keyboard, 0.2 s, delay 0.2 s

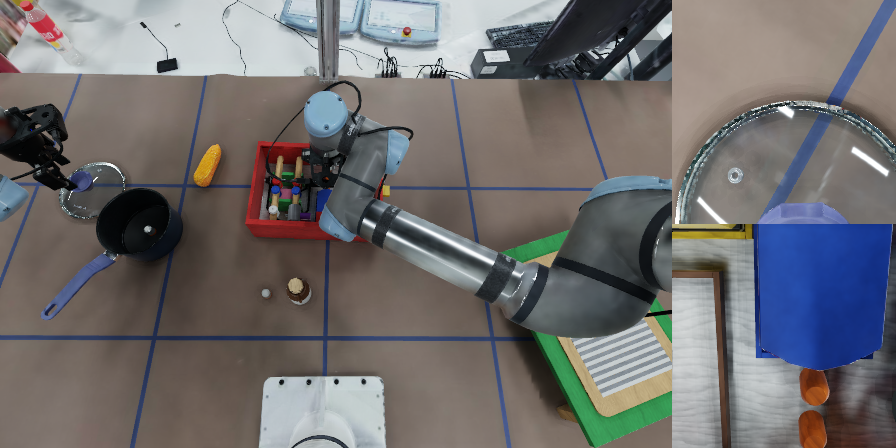R -10 740 456, 1 97 26, -100 0 4, 20. L -654 696 395, 0 100 0, 49 0 -87, 76. Camera 788, 1 93 36, 100 -1 0

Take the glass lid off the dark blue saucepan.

R> f2 x20
